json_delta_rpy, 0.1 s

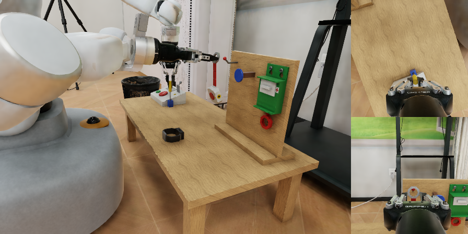R 547 -135 477, 99 -7 -12, -7 -100 1, 32. L 539 186 318, -1 -4 -100, -95 31 0, 13. Camera 162 -740 559, 37 85 -36, 92 -40 0

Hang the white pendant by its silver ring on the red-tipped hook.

{"right": {"position": {"x": 0.2, "y": 0.0, "z": 0.4}, "grip": 0.21}, "left": {"grip": 0.00}}
